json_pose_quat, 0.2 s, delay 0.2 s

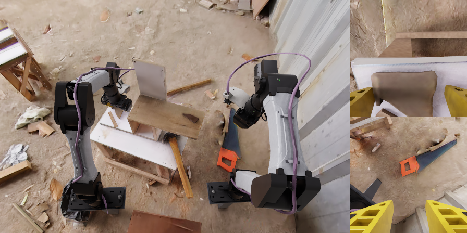R 199 -277 510, 24 7 -97, 74 -66 13, 35. L 413 217 296, 6 -2 -100, -37 -93 -1, 74. Camera -174 -24 1132, 53 -3 -85, -5 -100 0
{"right": {"position": [0.199, -0.277, 0.510], "rotation": [0.016, 0.903, 0.411, 0.124], "gripper": 0.035}, "left": {"position": [0.413, 0.217, 0.296], "rotation": [0.003, 0.981, -0.190, 0.030], "gripper": 0.074}}

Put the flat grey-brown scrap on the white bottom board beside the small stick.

{"right": {"rotation": [0.015, 0.903, 0.412, 0.125]}, "left": {"position": [0.414, 0.216, 0.296], "rotation": [0.007, 0.981, -0.190, 0.031], "gripper": 0.073}}
